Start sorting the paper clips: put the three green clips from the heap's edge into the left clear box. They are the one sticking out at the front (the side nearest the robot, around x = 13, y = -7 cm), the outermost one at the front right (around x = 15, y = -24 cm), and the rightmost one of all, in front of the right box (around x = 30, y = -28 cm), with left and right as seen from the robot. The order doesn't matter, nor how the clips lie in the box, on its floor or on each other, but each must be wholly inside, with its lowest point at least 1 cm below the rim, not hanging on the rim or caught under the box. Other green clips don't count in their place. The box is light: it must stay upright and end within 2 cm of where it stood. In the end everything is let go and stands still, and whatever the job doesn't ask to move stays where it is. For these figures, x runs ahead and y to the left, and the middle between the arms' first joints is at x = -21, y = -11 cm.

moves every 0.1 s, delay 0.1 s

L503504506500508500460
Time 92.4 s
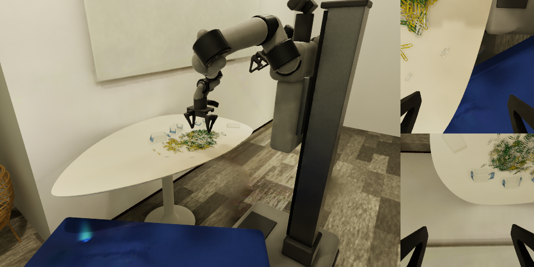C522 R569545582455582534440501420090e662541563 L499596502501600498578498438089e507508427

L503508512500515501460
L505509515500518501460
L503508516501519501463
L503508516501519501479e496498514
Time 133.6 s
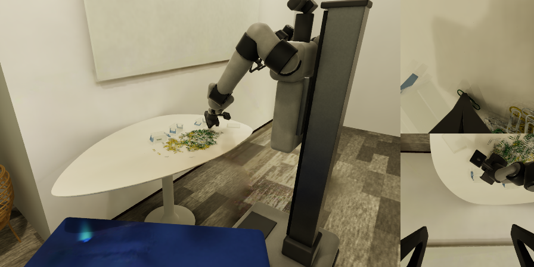C522 R569545582455582534440501420090e662541563 L513632602489586551518552416000e520553495

L503498493499509500500
L501496495
L500490498
L499485500
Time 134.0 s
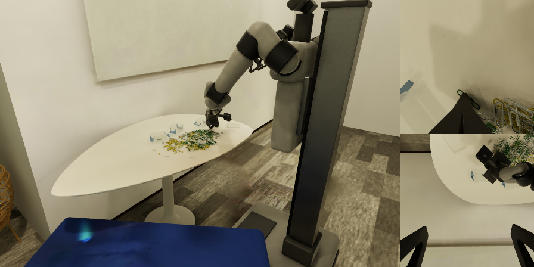C522 R569545582455582534440501420090e662541563 L515632599496586551509551414000e517552493

L498487502497492498517
L497488505495485496517
L503489506494483494514
L506490507495484492500
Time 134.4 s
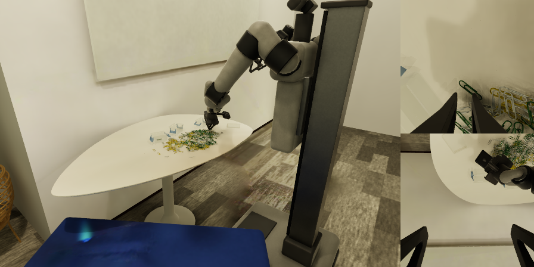C522 R569545582455582534440501420090e662541563 L513630597492590543523544413016e517552493

L507491507496484491500
L505491507496483492500
L505492505497483492500
L505492506497483491500
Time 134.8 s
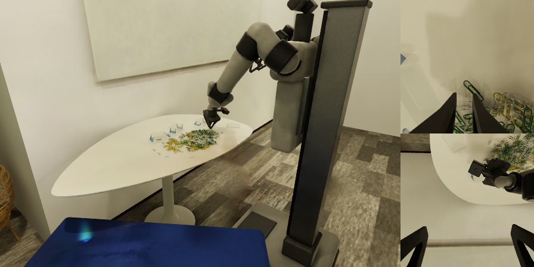C522 R569545582455582534440501420090e662541563 L513629598493594535548534419016e520552497

L505492506498484490500
L505491506498484490500
L506492505499484490500
L505492505499484490500
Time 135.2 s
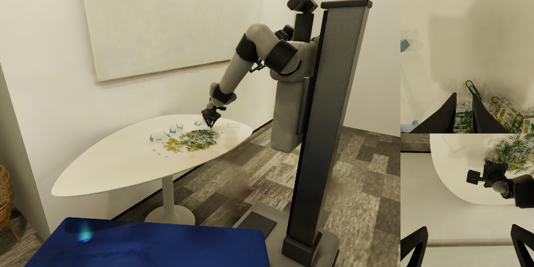C522 R569545582455582534440501420090e662541563 L514628598498596529570523433016e523553500

L505492506500484490500
L505491506501484491500
L506491506502485491500
L504492506503485491500
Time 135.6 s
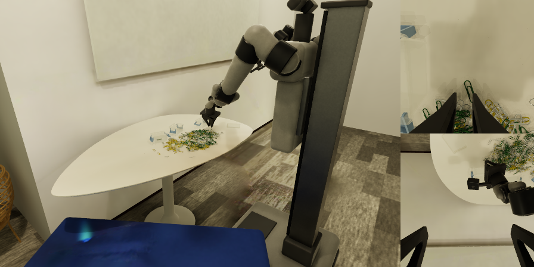C522 R569545582455582534440501420090e662541563 L514628597504596528586510451016e526555503

L503490507503485491500
L504490507504485491500
L504491508503491495500
L503493506502497499500
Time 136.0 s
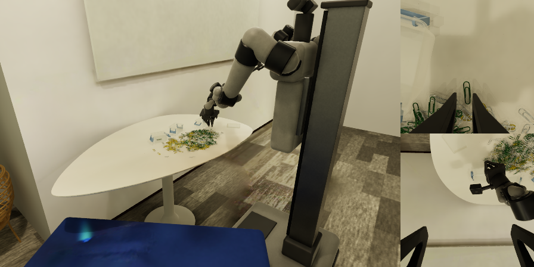C522 R569545582455582534440501420090e662541563 L515627598510594532595500469016e528558503

L501492506
L500492505
L500492505
L500492505
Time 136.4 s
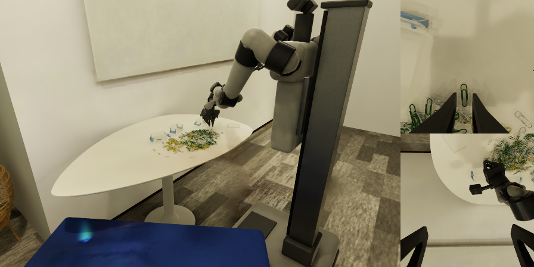C522 R569545582455582534440501420090e662541563 L515627598510594533596499471016e528558503

L499494504
L500496503
L500497502
L500498502
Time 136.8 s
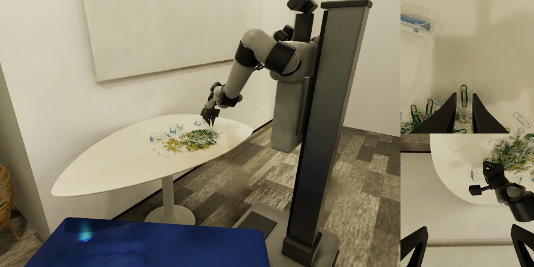C522 R569545582455582534440501420090e662541563 L516626599510594533596500471016e528558503

L499498501
hold
hold
hold
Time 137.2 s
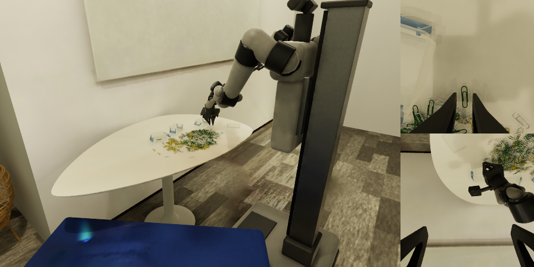C522 R569545582455582534440501420090e662541563 L516626599510594534596500471016e529558503

hold
L499505497500496500500
L498509495500492500500
L501510495499494499500
L504511496499497499500
L502508499
